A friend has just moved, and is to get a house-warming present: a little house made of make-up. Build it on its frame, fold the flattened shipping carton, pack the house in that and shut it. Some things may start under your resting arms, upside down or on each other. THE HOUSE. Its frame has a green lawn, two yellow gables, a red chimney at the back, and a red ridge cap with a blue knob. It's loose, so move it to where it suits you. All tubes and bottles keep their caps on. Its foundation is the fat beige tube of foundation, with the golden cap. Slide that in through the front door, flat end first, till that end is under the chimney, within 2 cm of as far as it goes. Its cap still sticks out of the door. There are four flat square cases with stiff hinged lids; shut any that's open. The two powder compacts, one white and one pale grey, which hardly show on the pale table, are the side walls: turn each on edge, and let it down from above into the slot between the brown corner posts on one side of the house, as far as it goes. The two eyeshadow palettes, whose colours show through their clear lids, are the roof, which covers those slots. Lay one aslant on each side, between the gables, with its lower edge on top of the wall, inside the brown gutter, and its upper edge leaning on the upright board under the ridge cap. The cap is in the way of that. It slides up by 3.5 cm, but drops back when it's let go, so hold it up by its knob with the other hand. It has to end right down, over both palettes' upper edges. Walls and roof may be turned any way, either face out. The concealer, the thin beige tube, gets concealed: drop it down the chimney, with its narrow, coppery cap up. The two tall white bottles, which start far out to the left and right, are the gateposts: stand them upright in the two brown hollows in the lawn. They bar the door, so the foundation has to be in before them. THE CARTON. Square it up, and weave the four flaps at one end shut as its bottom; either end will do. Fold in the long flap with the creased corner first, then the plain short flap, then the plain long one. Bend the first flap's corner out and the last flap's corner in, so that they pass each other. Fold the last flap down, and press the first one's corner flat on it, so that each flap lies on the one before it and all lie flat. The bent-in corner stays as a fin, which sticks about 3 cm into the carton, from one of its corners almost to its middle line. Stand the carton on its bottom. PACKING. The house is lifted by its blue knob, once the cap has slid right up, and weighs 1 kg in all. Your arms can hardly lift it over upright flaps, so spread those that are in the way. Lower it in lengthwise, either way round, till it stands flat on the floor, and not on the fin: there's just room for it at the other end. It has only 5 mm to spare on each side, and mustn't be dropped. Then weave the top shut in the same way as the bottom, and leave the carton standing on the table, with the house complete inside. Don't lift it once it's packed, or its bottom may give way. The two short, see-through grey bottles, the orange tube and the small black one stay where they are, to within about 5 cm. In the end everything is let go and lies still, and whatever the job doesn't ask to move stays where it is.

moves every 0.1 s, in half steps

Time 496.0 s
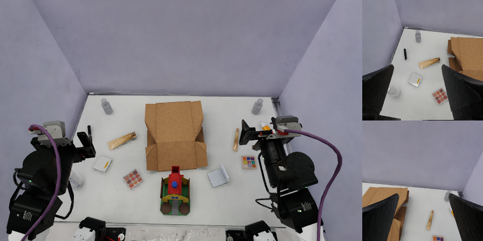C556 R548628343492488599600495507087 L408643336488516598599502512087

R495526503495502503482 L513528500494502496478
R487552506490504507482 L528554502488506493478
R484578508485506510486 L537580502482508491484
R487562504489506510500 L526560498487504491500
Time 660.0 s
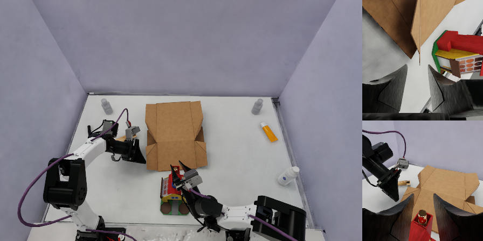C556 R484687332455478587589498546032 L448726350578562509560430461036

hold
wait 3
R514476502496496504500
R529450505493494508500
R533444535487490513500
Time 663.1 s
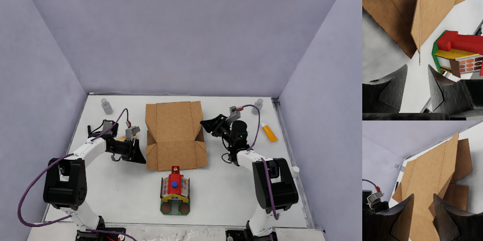C556 R518704391445513582558577526032 L448726350578562509560430461036

R538506541479494530500
R545514542478496531500
R547520541476496532500
R544514539479496530500
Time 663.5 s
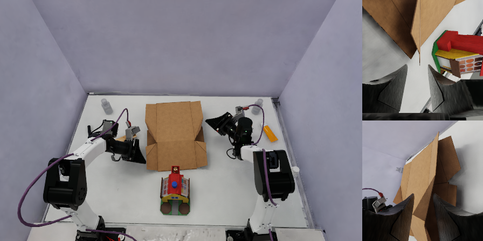C556 R525711397443517580547587514032 L448726350578562509560430461036

R538520550479496530500
R527520558481496529500
R519516564483496529500
R500508558488496521500
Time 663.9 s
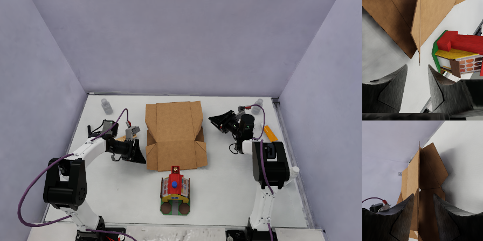C556 R529718404441519579537593505032 L448726350578562509560430461036

R488496548494496514500
R481484543500496509500
R479478539504498507500
R478482531503498505500
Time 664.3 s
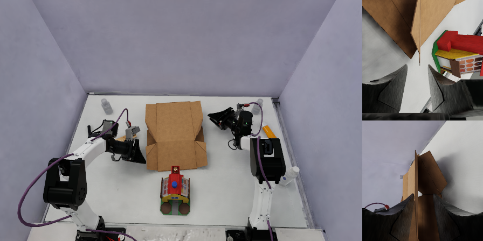C556 R528720411440518578532595503032 L448726350578562509560430461036

R478486527
R482486527
R487484529
R490484529
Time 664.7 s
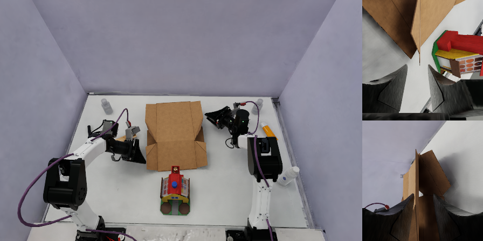C556 R524720413439518577532595503032 L448726350578562509560430461036

R490486529
R495486525
R496484520
R499482516
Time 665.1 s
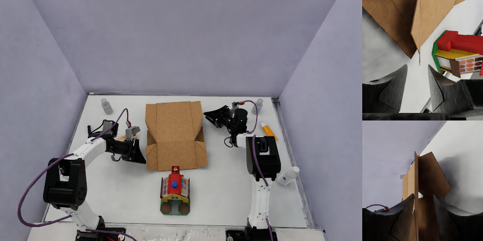C556 R523721414439518577532595503032 L448726350578562509560430461036

R501480515
R501480515
R501480515
R501480515
R501480515
R500482513
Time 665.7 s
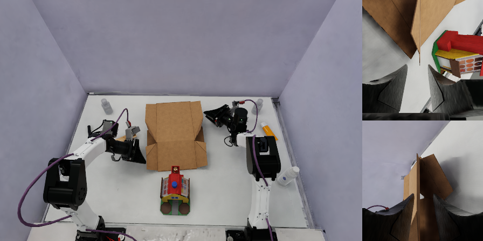C556 R523719415439517577531595503032 L448726350578562509560430461036

R500490509
hold
hold
hold
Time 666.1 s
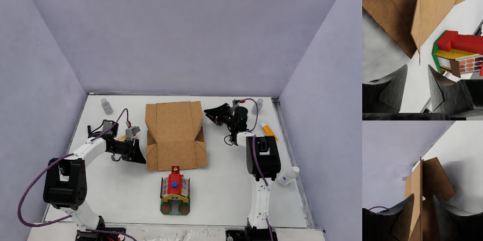C556 R523718416439517578531595504032 L448726350578562509560430461036

hold
hold
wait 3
R484500499499498503500 L519508502
R470502499499496503500 L534516505501502497500
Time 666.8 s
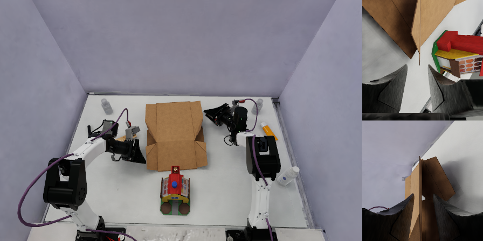C556 R523719416439517578531595503032 L448725351578562509560430461036

R466502499 L541518506
R468504498 L542524508
R477502498 L538520510
R485500501 L532518515
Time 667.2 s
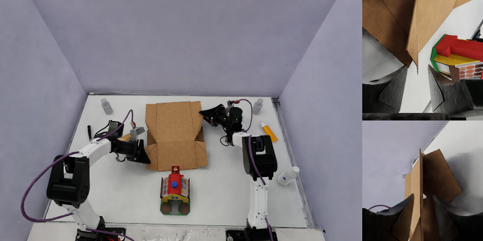C556 R517720415437518576530595502032 L454728351579561508559429462036

R490500503 L527516514
R487500502 L519512511
R486500503 L512508507505500502500
R485498501 L507506505505500502500
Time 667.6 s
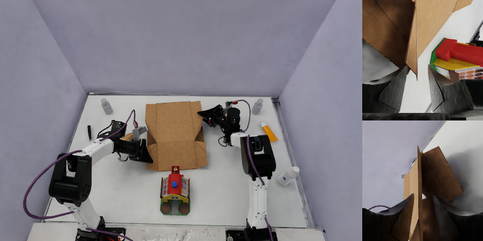C556 R515721415438519576530595501032 L456729353580560509558428462036

R483496502 L506506504505500502500
R490492503 L505506502
R495490503505500502500 L505506502
R500490504505500502500 L505504502
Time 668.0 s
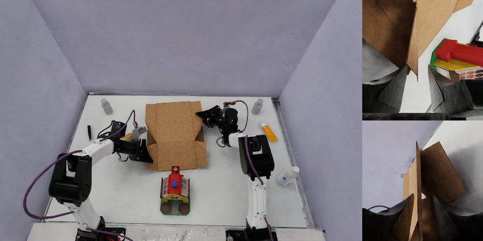C556 R513722415437519576530595501032 L456730353580560509558428462036

R503488505507500501500 L505504502
R503488505507500501500 L505504502
R504488503507500501500 L505504502
R504488503507500501500 L505504502
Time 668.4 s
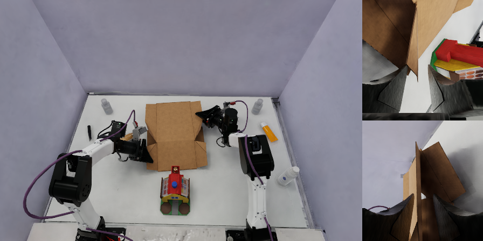C556 R513722415437519576530595501032 L456730353580560509558428461036

R504488503507500501500 L504504500
R504488503507500501500 L503504501
R504488503507500501500
R504490503505500502500
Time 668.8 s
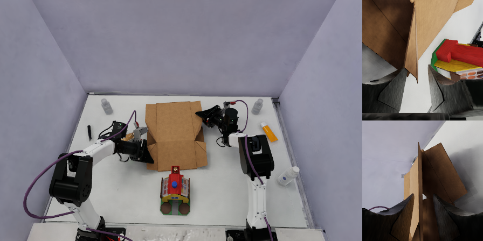C556 R513721415437518576530595502032 L457730353580560509558429460036

R503492501
R503496501
hold
hold
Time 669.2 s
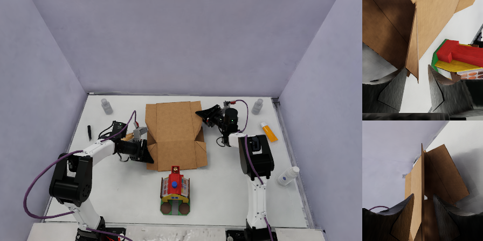C556 R512721416437516576529596503032 L456730353579560510559429460036

hold
hold
hold
R502500499500500500468 L500496500500500500464
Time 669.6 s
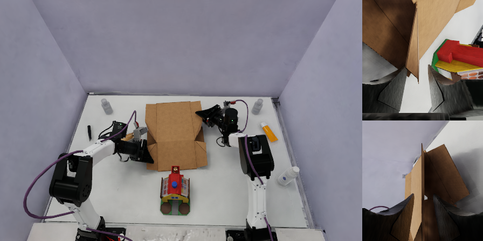C556 R512721416437516576529596503027 L456731353579560510559430460030

R500502500500500500468 L500496500500500500464
R500502500500500500479 L500496500500500500477
hold
hold
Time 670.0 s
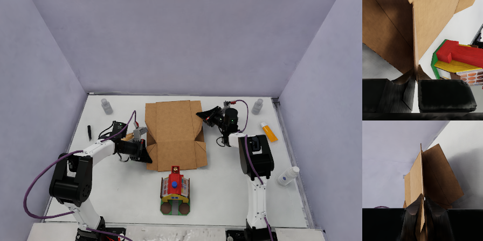C556 R513720416438516576528596503004 L457730353579560510559429461003

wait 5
R511494495500502500498 L497496504512506496498
R520486490499506503498 L496496506520512490498
R525480483500506504498 L499494507529518486498
R530472479499508507498 L501492506536524482498
R533466472500508509498 L504492507543530479498
R535462471500508509498 L505492511547532477498
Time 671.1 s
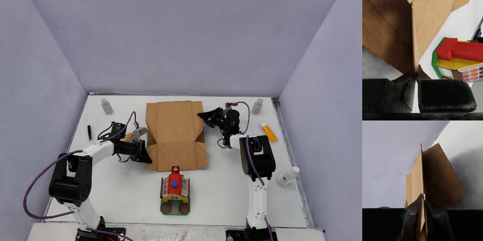C556 R514719414438515577525597502004 L457730352582556509554429454003

R534460470500508509498 L506492513549534478498
R534460470499508507498 L506494513547534479498
R533462468499508507498 L507498514547536479498
R532464466501508506498 L507502514547538479498
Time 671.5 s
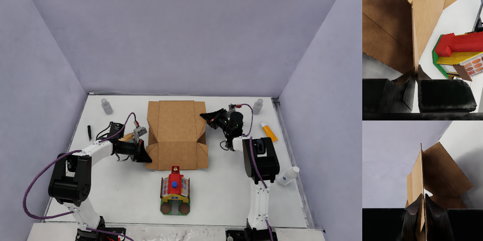C556 R517715410440512579521598501004 L457728353588547506540434437003

R531466467502508508498 L508506516547538481498
R532466466502510508498 L506506517547538483498
R530468465502510508498 L508504516547538486498
R529470463502510508498 L507506514547538486498
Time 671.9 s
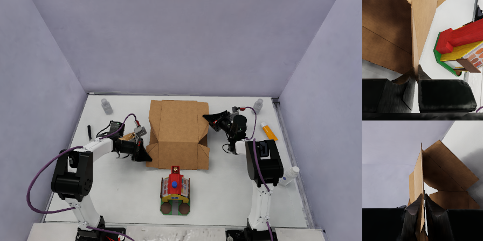C556 R520713407441510580517599500004 L457728354591541501527440425003

R527472464502510508498 L507508514547538488498
R524474463502508508498 L507510514547538488498
R522476463501508506498 L509514513547540490498
R522478463501508506498 L512516512547540492498
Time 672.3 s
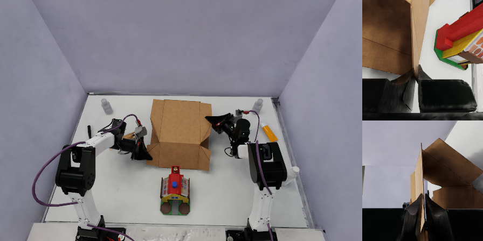C556 R523710402444506582512599500004 L458726355593535492511451414003

R521480461501508506498 L511518513548542494498
R518482460501508506498 L512518510551542495498
R518484460501508506498 L512520512552542497498
R517486458499508507498 L512522512552542497498
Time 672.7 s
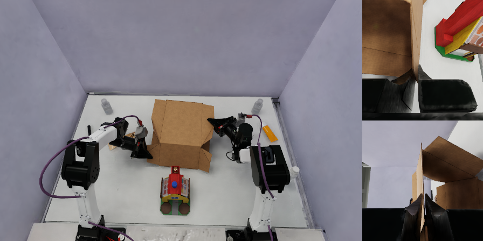C556 R525708397446504584508600500004 L458725355593533483496463407003

R517488458501508506498 L512522514553542498498
R517492458499510507498 L512524514554542500498
R514496462501510506498 L511524513550540502498
R514498464500508504498 L511524513546538502498
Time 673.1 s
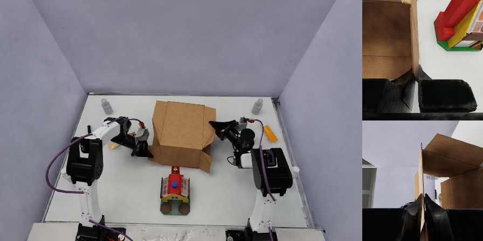C556 R526706392447501585503600501004 L459725356590536475482478404003

R514500469499508503498 L509524513543534501498
R514502473498510501498 L510524515540532500498
R515504472498510501498 L510524515538530501498
R516506474498510501498 L510522515537528502498
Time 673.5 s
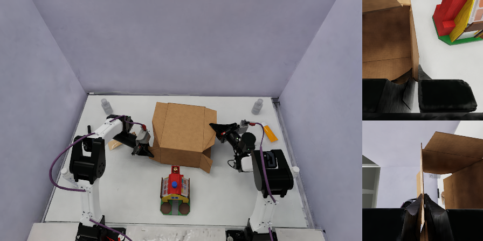C556 R527706389448498585500600502004 L460726356586540469471490405003

R516508479498510501498 L508524516532524502498
R514508484497510499498 L507522514525518501498
R515508490496510497498 L507522514518514500498
R514510493496510496498 L505522515513510500498
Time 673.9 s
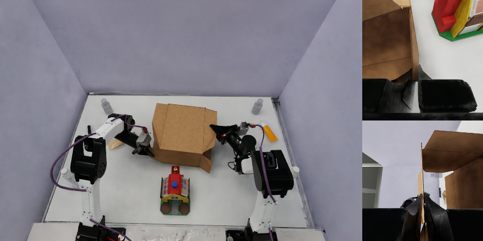C556 R527705387448497585498600503004 L460726357584543467465497406003

R513510496496510496498 L504522513512510501498
R513512496496510496498 L504520513511508499498
R513512496496510496498 L504520513511508499498
R513512496496510496498 L504520513511508499498
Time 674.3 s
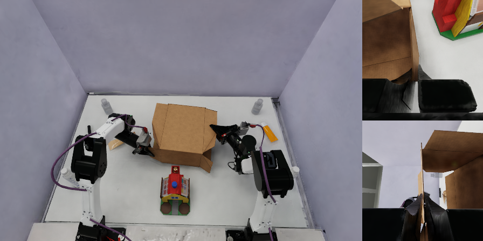C556 R527705387448496585498600503004 L460726357584543467464498407003

R513512496494510496498 L504520513511506499498
R513512496494510496498 L504520513511506499498
R513512496494510496498 L504520512509506500498
R513512498494508496498 L504518512507506501498
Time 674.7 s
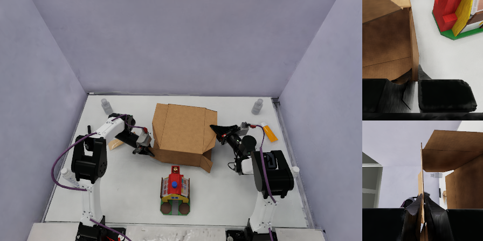C556 R527705387448497585498600503004 L460726357584543467464499407003

R513512498494508496498 L503518510507506501498
R513512498494508496498 L504518512507504501498
R513512498494508496498 L504518512507504501498
R513512498494508496498 L504518512507504501498
R513512498494508496498 L503518510507504501498
R513512498494508496498 L503518510507504501498
R512512501496508496498 L502518508505504502498
R510510502496506497498 L502516508504504500498
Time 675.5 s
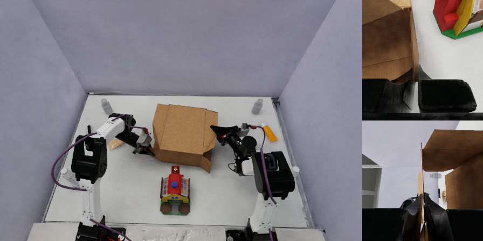C556 R527706386449498586499600502004 L460727358584543467463500407003

R509508505498506496498 L501516506
R509508505 L501516506
R509508505 L501516506
R507508505 L502516508
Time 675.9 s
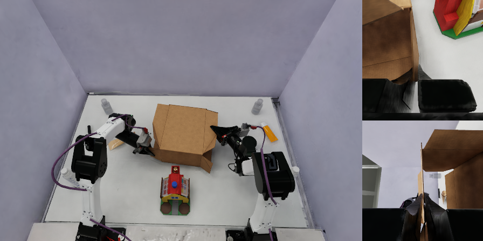C556 R527706386449498586499600501004 L460727358584543467463500407003

R509508505 L502516508
R507506505 L502516508
R507510505 L502516508504504500528
R507514505 L502516508504504500528
R506514504 L502514504501502502524
R499510498 L501504497494498501500
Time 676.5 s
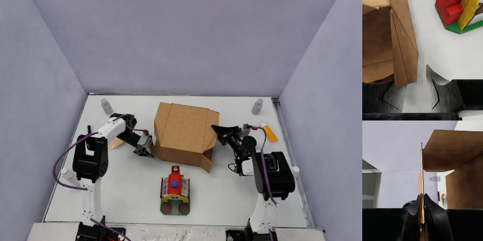C556 R529706387453500588499600500004 L461729359582546467460506408030

R498508496 L500500496491496500500
R496508496503496496498 L500498496490496498500
R495508494503494496498 L499496494488496499500
R495508494503494496498 L501496493488496499500
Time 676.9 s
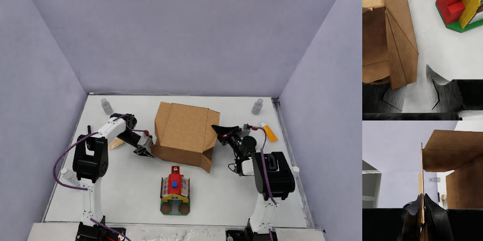C556 R529707387454500589499600500004 L461729359582547467460507409030

R495508494503494496498 L501496493488496499500
R495508494503494496498 L501496493487494500500
R495508494503494496498 L501496493486494498500
R495508494503494496498 L501496493486494498500
R493508495503494496498 L501496493486494498500
R495508494503494496498 L501496493486494498500
R496508496 L501496493486494498500
